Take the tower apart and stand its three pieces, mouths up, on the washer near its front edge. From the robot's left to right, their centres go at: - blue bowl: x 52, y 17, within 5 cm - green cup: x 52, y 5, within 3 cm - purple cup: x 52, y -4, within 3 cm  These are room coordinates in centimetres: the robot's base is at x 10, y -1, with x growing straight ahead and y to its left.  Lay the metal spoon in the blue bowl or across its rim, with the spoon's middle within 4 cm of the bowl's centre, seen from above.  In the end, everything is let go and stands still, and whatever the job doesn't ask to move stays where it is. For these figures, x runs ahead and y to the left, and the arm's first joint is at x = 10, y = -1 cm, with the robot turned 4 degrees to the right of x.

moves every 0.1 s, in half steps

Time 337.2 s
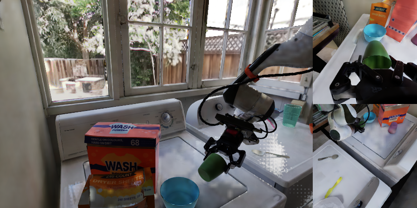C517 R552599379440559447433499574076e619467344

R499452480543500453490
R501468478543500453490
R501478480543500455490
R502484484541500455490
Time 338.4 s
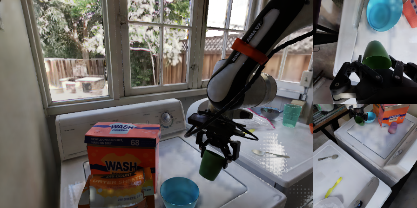C517 R550592374498600496431502573076e594443308

R482502495541496463490
R476508495541496465490
R472514495541496467490
R474526495533498471490
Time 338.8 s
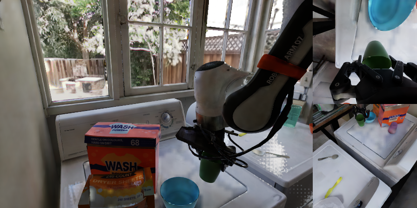C517 R548592372519597517431500572076e591443307

R478534499523498477490
R476538507516498484490
R478534513508498490490
R480534515504498494490
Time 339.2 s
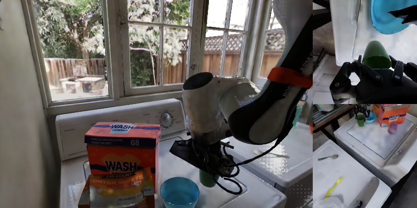C517 R547595371527592527431500572076e589444310

R482534515
R482534513
R482534511
R482536511
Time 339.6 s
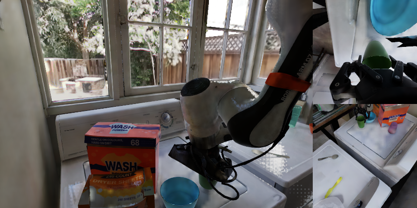C517 R547598371528592528431499572076e589446314

R484530510
R484524510
R484520508
R484516508
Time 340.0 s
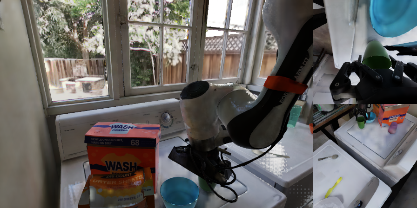C517 R547600371528592527431500573076e588447316

R484514508
R484512508
R486512508
R490510506
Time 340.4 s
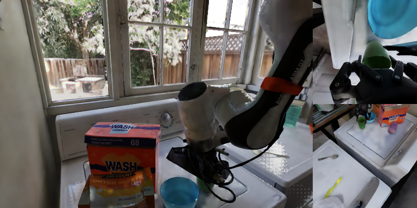C517 R545601372528592528430500572076e588448318

R496508504
hold
hold
hold
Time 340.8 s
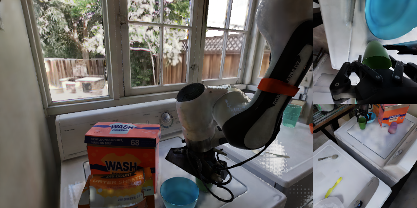C517 R545602373528592527430500571076e587448319

hold
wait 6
R502500496498500500514
R502502496498500500509
R502502496498500500509
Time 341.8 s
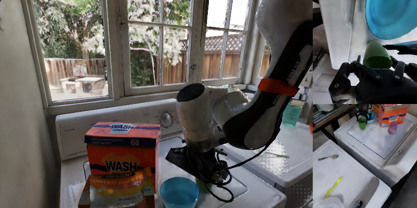C517 R545602373528592527430501571083e587448319

hold
R498470500
R498440500
R498410502
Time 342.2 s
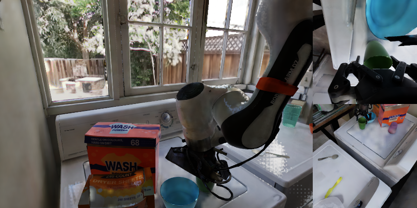C517 R545601372528593525431502573085e588448318

R498386502
R492384508498498508500
R488392512494500516500
R479420521487502526500
